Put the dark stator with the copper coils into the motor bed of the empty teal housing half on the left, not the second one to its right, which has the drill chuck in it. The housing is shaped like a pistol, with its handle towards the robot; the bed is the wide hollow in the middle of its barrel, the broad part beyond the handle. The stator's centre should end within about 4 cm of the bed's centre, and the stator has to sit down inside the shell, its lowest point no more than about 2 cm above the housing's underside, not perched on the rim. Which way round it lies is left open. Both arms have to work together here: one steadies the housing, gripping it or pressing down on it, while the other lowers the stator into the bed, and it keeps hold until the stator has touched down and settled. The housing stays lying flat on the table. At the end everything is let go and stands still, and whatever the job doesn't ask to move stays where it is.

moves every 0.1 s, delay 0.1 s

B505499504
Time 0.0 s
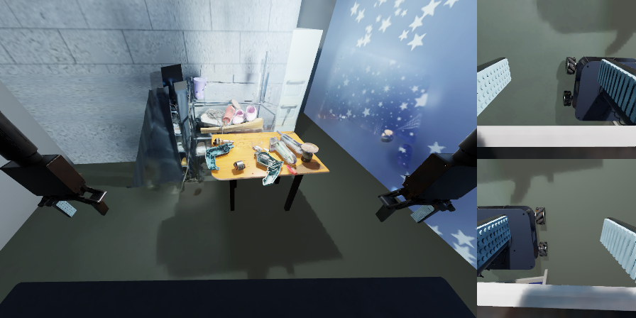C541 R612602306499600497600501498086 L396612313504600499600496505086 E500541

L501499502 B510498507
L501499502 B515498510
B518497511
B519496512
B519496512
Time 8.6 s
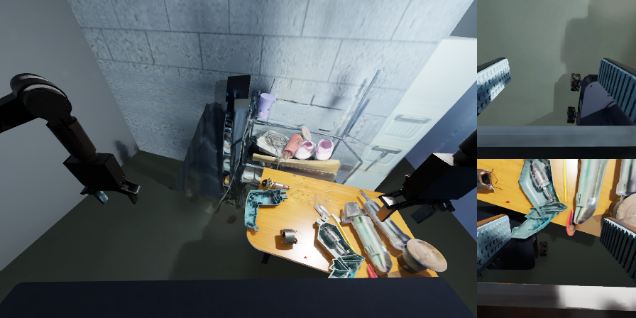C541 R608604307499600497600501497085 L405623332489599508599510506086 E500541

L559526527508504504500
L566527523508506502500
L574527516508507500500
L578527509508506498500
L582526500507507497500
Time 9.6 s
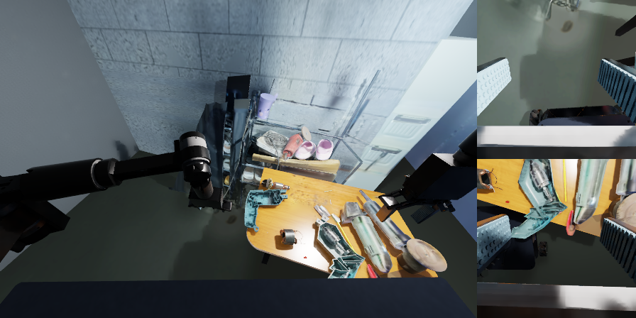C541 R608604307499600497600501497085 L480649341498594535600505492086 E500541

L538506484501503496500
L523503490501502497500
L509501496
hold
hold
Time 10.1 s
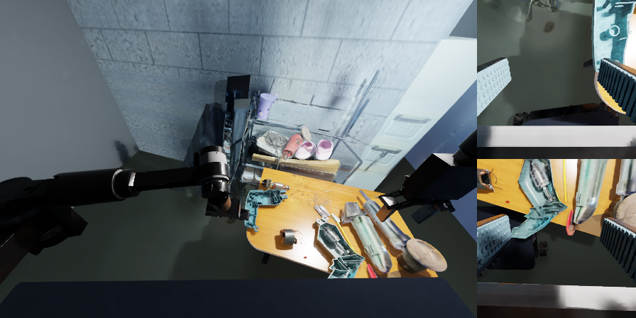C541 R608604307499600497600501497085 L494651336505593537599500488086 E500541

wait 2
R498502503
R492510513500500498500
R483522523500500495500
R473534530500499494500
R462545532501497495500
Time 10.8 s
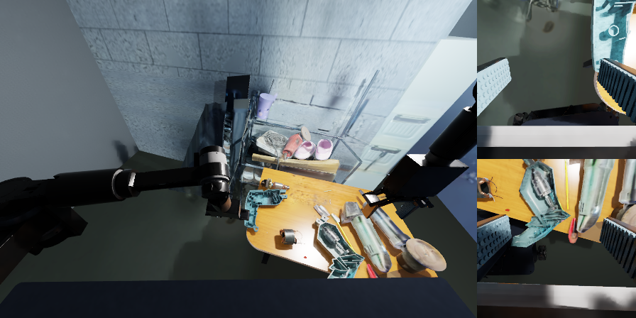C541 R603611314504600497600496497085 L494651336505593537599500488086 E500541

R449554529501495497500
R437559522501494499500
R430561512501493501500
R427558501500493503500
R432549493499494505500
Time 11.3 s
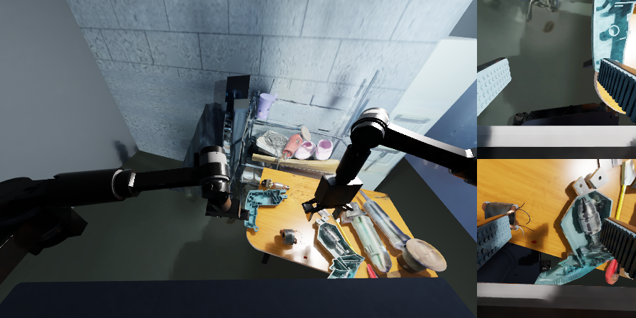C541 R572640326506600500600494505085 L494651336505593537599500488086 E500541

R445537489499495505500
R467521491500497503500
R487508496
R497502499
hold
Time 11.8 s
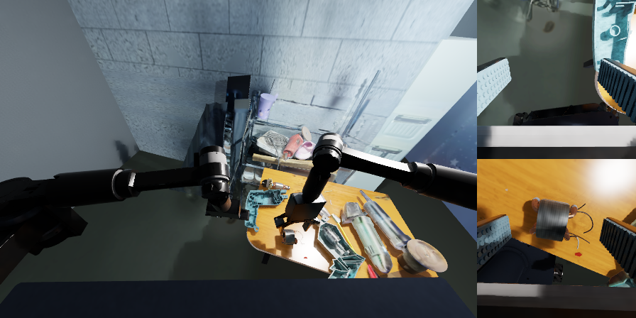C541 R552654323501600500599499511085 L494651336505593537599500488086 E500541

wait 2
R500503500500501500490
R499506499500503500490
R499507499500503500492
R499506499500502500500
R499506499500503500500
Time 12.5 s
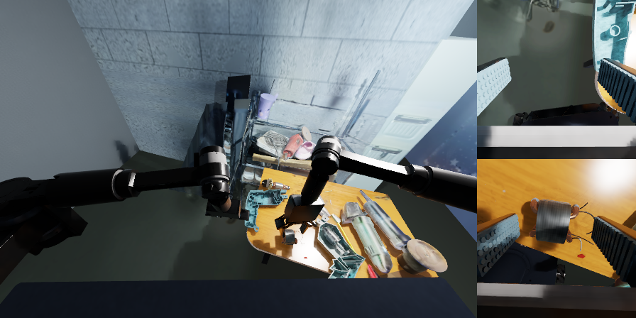C541 R552656323501600500600499508073 L494651336505593537599500488086 E500541

R499505499
R500504500500501500500
R500503500500502500500
R499503499
R499504500500501500500
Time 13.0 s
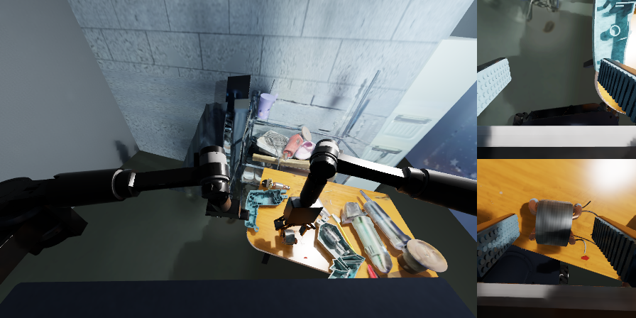C541 R552658322501600500600499504073 L494651336505593537599500488086 E500541

R500504500500502500500
R500503499
R500502500499501500500
R500502500
R500502500500501500500
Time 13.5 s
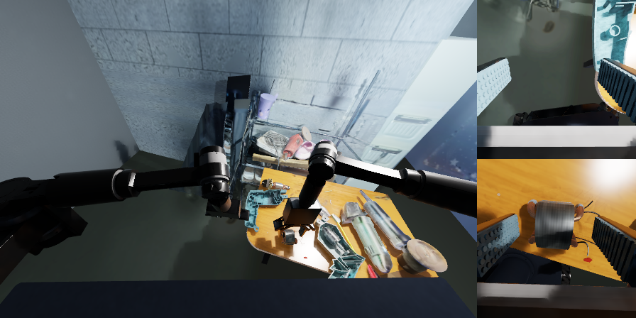C541 R552660322501600500600499501073 L494651336505593537599500488086 E500541

R500502499
R499502499500501500500
R499502500
R500502500500501500500
R500502500
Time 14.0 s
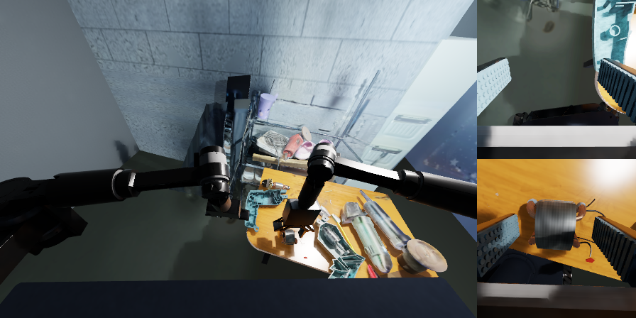C541 R551661322501600500600499500073 L494651336505593537599500488086 E500541

R500502500500501500500
R500502499
R500502499500501500500
hold
hold
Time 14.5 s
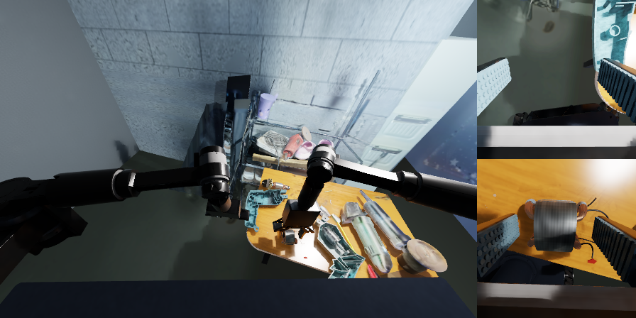C541 R551662322501600500600499498073 L494651336505593537599500488086 E500541

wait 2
R500500500500500500495
R500500501500500500495
R499499500500500500495
R500499500500500500490
R500500500500500500490
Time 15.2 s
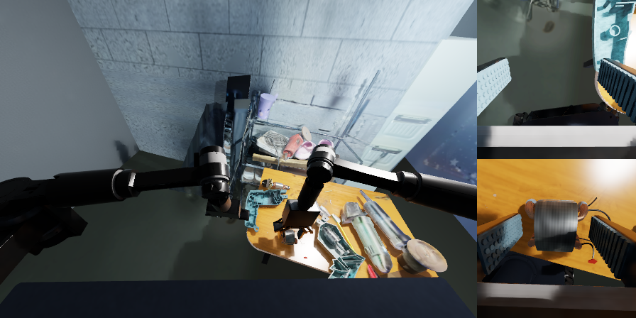C541 R551662322501600500600499498067 L494651336505593537599500488086 E500541

R500500500500500500490
R500500500500500500490
R500500500500500500490
R500499500500500500490
R500500500500500500505
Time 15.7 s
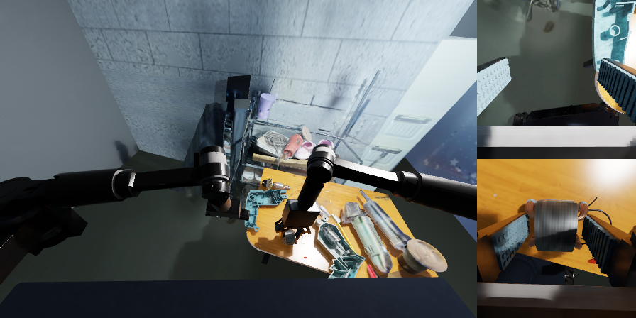C541 R551662322501600500600499498055 L494651336505593537599500488086 E500541

hold
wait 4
R500497500
R500494500
R500490500
R500487500
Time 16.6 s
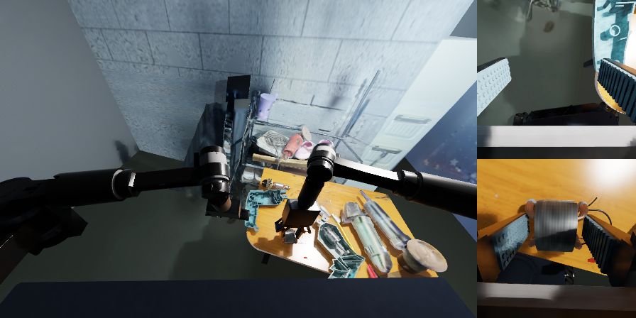C541 R551661322501600500600499498055 L494651336505593537599500488086 E500541

R500491500
R500491501
R500487500
R500486500
R500486500
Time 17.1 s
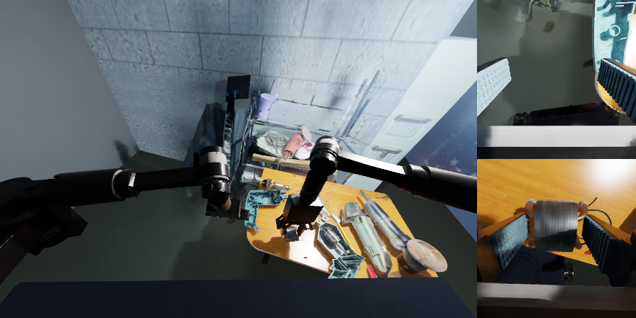C541 R551655322501600500600499498055 L494651336505593537599500488086 E500541

R500485500
R499490500
R500496501
hold
hold
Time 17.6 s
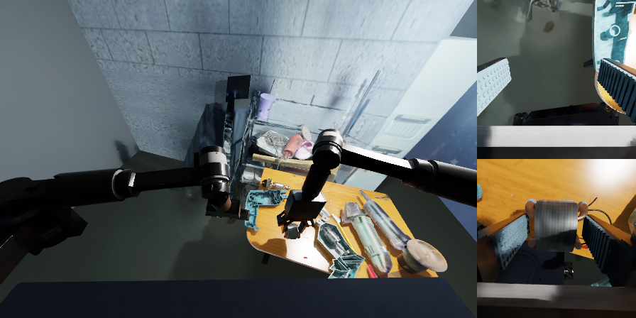C541 R551651322501600500600499498055 L494651336505593537599500488086 E500541

hold
R499499502
R497500510
R495501520
R493501527
R491501534500499500500
R489502539
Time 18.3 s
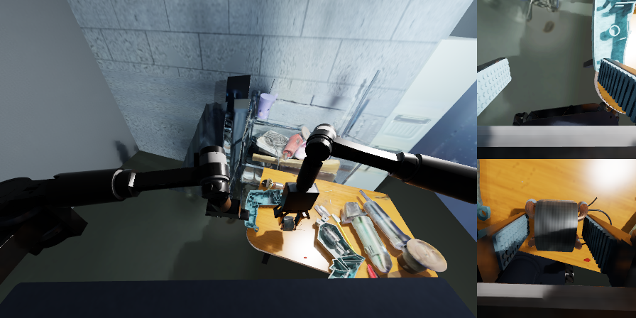C541 R549651332501600500600499498055 L494651336505593537599500488086 E500541

R488502541500499500500
R487502539500498500500
R487502539500498500500
R487502536
R487502532500498500500
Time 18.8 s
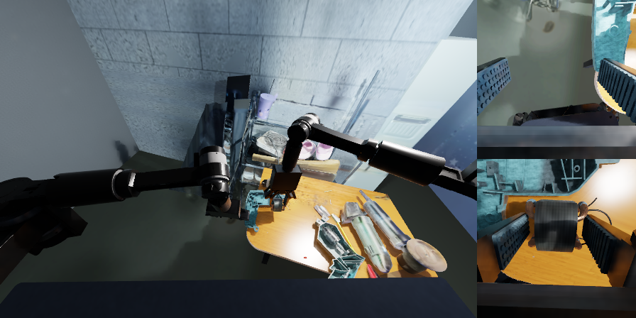C541 R543652353501600500600499501055 L494651336505593537599500488086 E500541

R489502528
R491501522
R492501517500499500500
R494501512
R496500507
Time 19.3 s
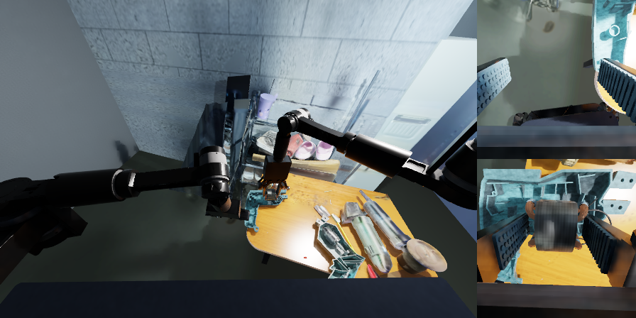C541 R538653366501600500600499504055 L494651336505593537599500488086 E500541

R499500502
hold
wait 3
L504501502
L517504507
L532508510500502500500
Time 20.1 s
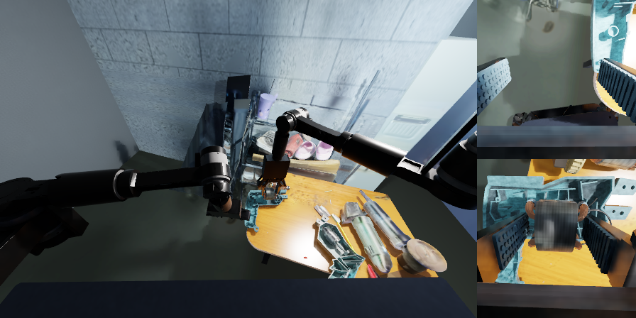C541 R538653367501600500600499504055 L495652336505593537599500488086 E500541

L540511509
L541512506
L536510503500502500500
L523506500
L509502499
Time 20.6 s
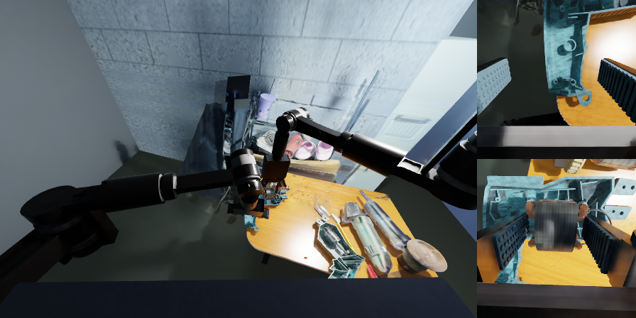C541 R538653367501600500600499504055 L514657341506593537599500485086 E500541

hold
hold
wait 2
L500504501500500500490
L500508502500500500490
L501509503500500500492
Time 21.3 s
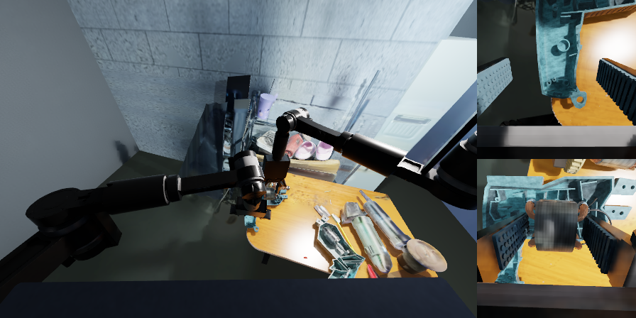C541 R538653367501600500600499504055 L515659341506593537599500485079 E500541

L501508503
L501507501
L501506501
L501504502
L500504502
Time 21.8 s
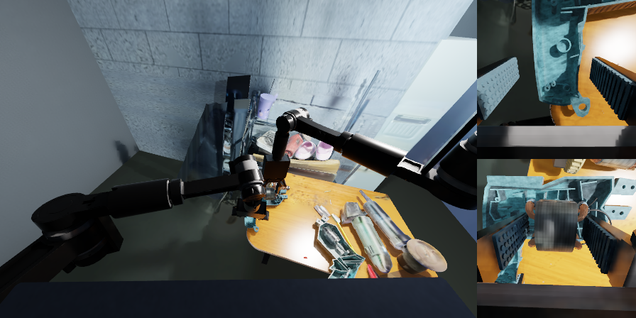C541 R538653367501600500600499504055 L515662342506593537599500485073 E500541

L500505501
L501504501
L501503501
L500503501
L500503501
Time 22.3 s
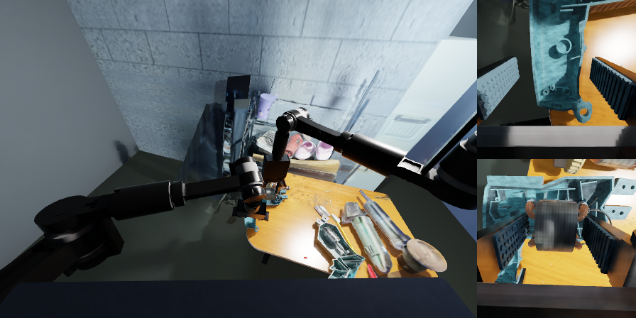C541 R538653367501600500600499504055 L516665343506593537599500485073 E500541

L500503501
L500503501
L501502500
L501502501499499500500
L500502501
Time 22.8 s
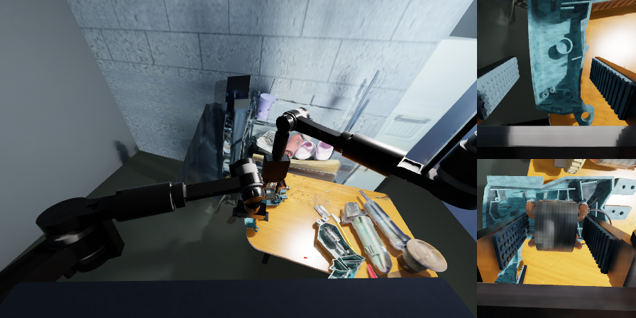C541 R538653367501600500600499504055 L516666344506593537599500485073 E500541

L500502500
L500502500
L501502501
L501502501
L500502500
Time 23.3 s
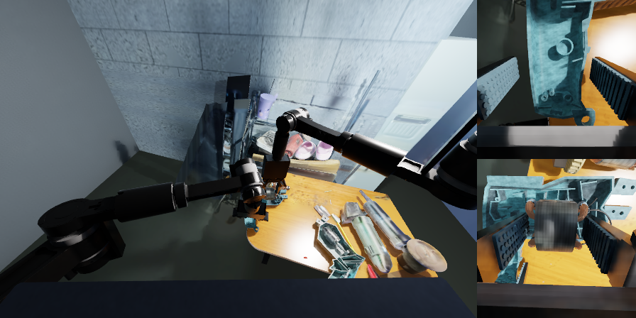C541 R538653367501600500600499504055 L516667344506593536599499486073 E500541

L500502500
L500502501
hold
hold
hold
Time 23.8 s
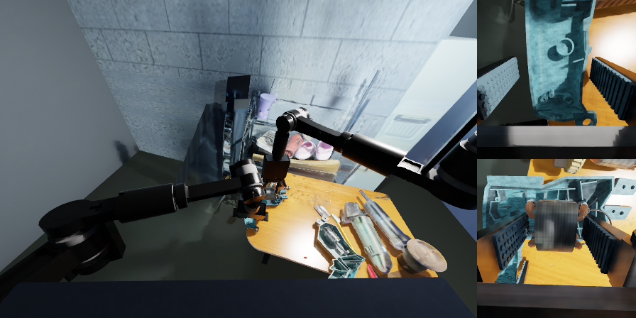C541 R538653367501600500600499504055 L516668344506593536599499486073 E500541

hold
L500500500500500500495
L500500500500500500495
L500500500500500500495
L500500500500500500490
L500499500500500500490
L500499500500500500490
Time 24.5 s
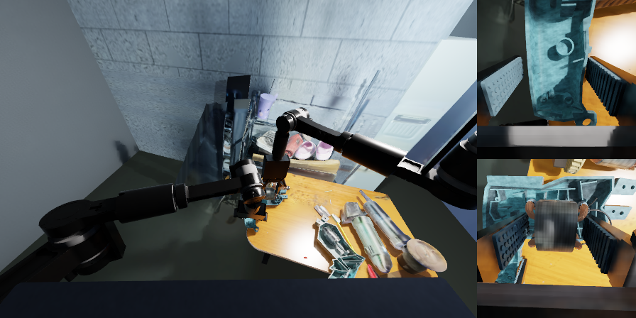C541 R538653367501600500600499504055 L516668344506593536599499486061 E500541

L500500500500500500490
L500500500500500500490
L500500500500500500490
L500500500500500500495
L500499500500500500495
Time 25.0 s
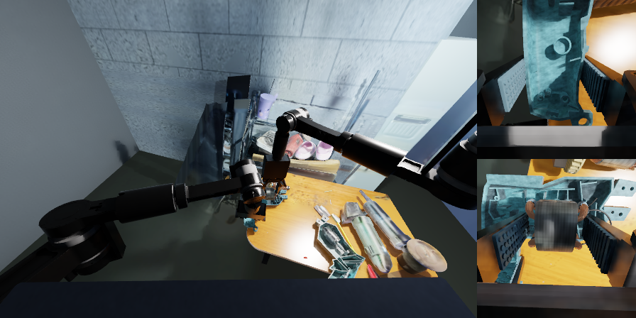C541 R538653367501600500600499504055 L516668344506593536599499486052 E500541

L500500500500500500495
L500500500500500500505
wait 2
R499503501500500500507
R499506501
R499507500
R499507500500501500500
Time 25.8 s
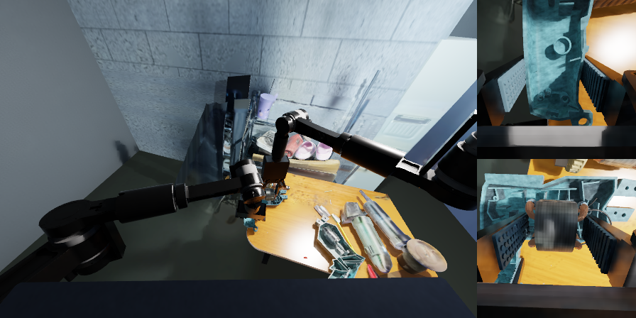C541 R537655367501600499600499504055 L516668344506593536599499486052 E500541

R499506500
R499505500
R499504500
R499503500500501500500
R499503501
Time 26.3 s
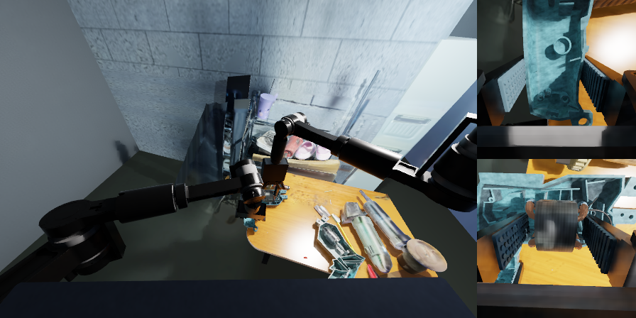C541 R537658367501600499600499503055 L516668344506593536599499486052 E500541

R499504501
R499503500
R500503499
R500503500
R500502500500501500500
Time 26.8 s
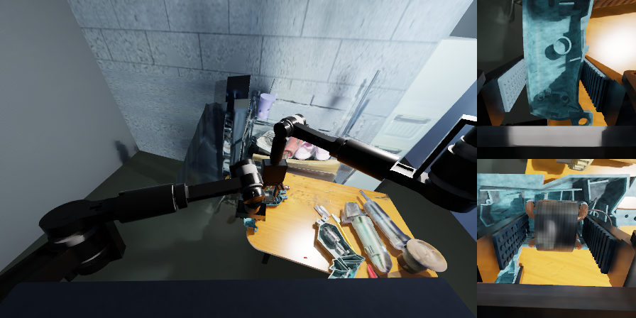C541 R537659367501600499600499502055 L516668344506593536599499486052 E500541

R499502500
R500502500
R499502500
R499502500
R499502500
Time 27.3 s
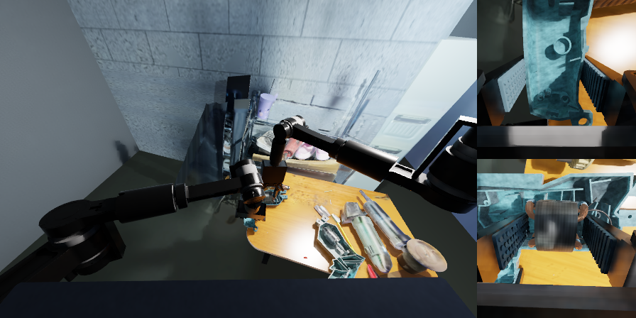C541 R536661367501600499600499501055 L516668344506593536599499486052 E500541

R500502500
R500503500
R500503500500501500500
hold
hold
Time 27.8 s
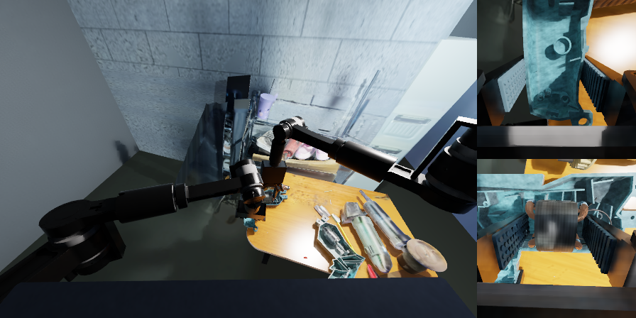C541 R536661367501600500600499501056 L516668344506593536599499486052 E500541

hold
hold
hold
R500501500500500500520
R500501500500500500520
R500500500500500500516
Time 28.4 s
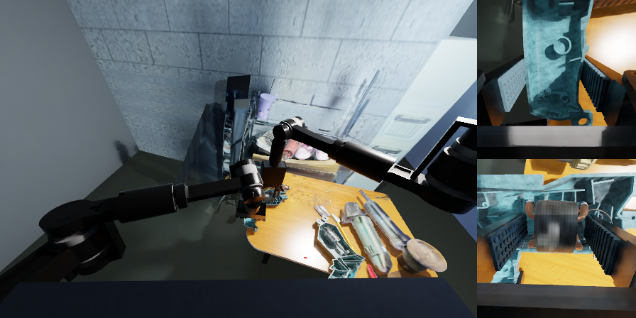C541 R536662367501600500600499501065 L516668344506593536599499486052 E500541

hold
hold
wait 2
R500494500
R500488500
R500485501
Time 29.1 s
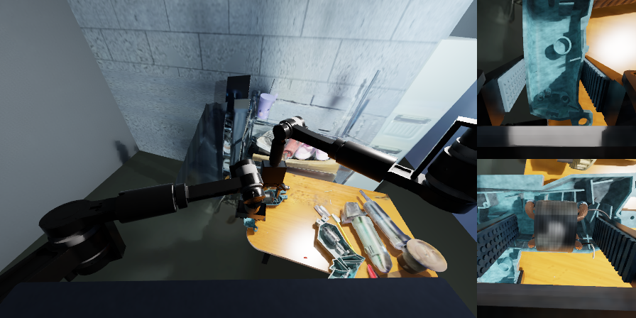C541 R536660367501600500600499501074 L516668344506593536599499486052 E500541

R500486500
R500486500
R500485500
R500485500
R500486500
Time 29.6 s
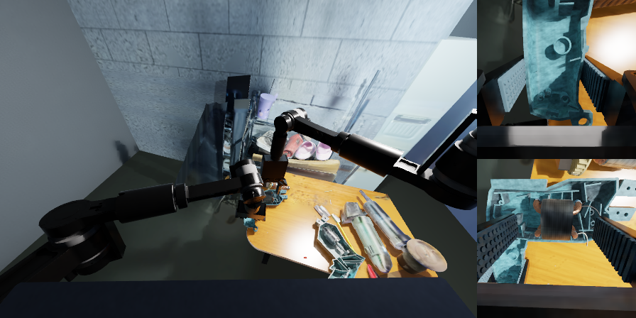C541 R536653368501600500600499501074 L516668344506593536599499486052 E500541

R500486500
R500486501
R500486501
R500486500
R500492500
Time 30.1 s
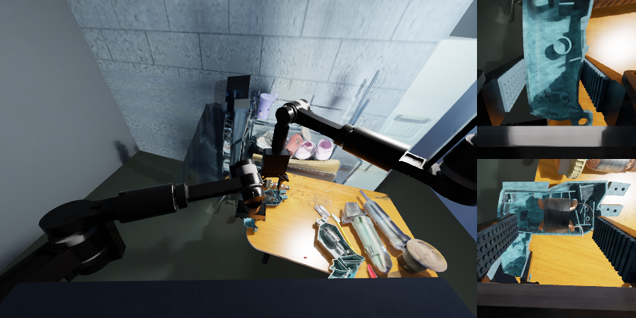C541 R536646368501600500600499500074 L516668344506593536599499486052 E500541

R500498500
hold
hold
L500500500500500500523
L500500500500500500523
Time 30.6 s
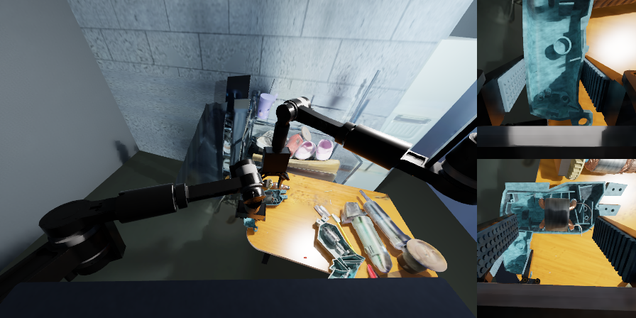C541 R536644368501600500600499500074 L516668344506593536599499486055 E500541

L500500500500500500518
L501499500500500500505
L500499500
hold
hold
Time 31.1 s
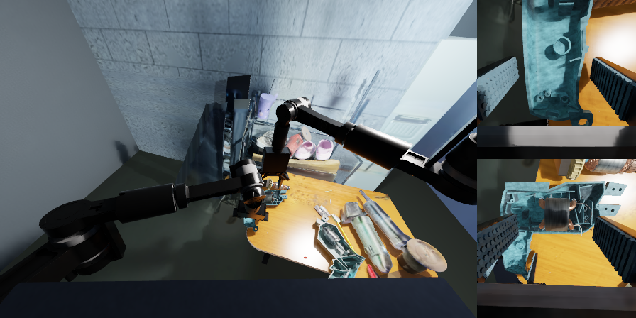C541 R536644368501600500600499500074 L516668344506593536599499486074 E500541

L500494499
L500488497
L500486497
L499487498
L499487498
L499487497
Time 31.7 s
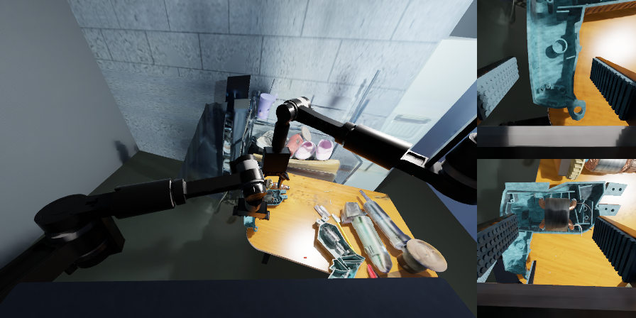C541 R536644368501600500600499500074 L516663343506593536599500485074 E500541

L500486497
L500487498
L500487497
L499486497
L499486497
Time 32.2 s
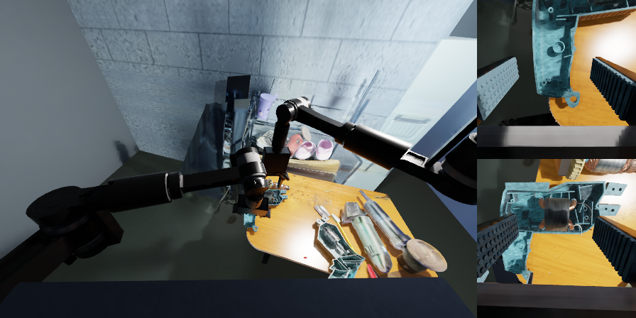C541 R536644368501600500600499500074 L516656341506593536599500485074 E500541

L499487497
L500493499
L500498500
hold
hold
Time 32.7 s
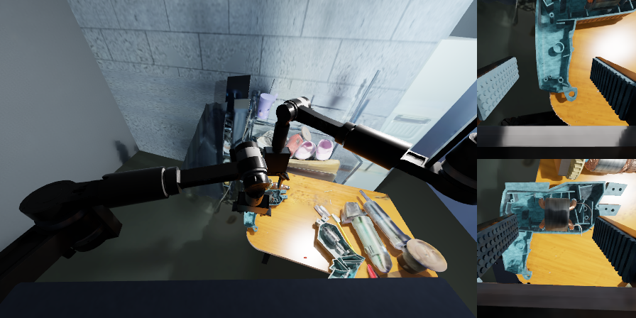C541 R536644368501600500600499500074 L516652340506593536599500485074 E500541

hold
hold
hold
hold
hold
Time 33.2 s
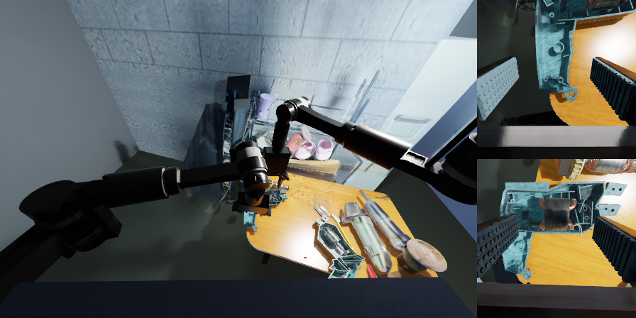C541 R536644368501600500600499500074 L516652340506593536599500485074 E500541

hold
hold
hold
hold
hold
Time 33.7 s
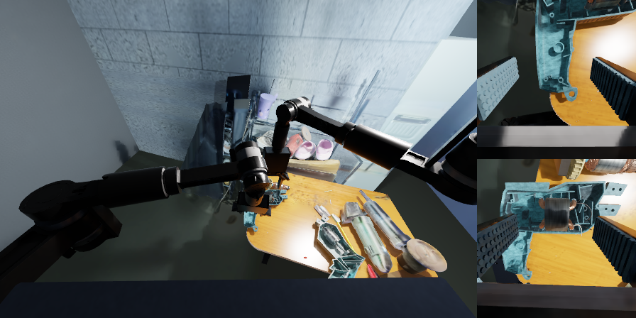C541 R536644368501600500600499500074 L516652340506593536599500485074 E500541

done
